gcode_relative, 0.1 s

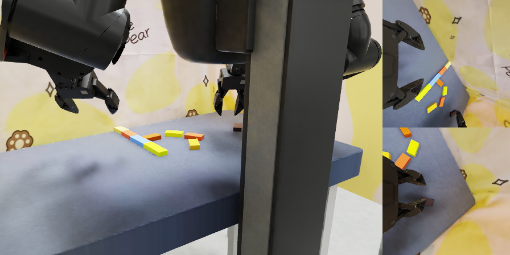R 267 -229 62, 36 -17 -91, -44 -90 0, 45. L 280 215 116, 56 -42 -71, -60 -80 0, 92. Camera -566 442 332, 81 -51 -29, -53 -85 0

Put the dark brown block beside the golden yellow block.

T1 G91 G1 X-1.4 Y-10.3 Z-1.2 A0.1 B0.3 C-4.8 S45.8
T2 G91 G1 X0.0 Y0.0 Z0.0 A0.0 B0.0 C0.0 S92.4
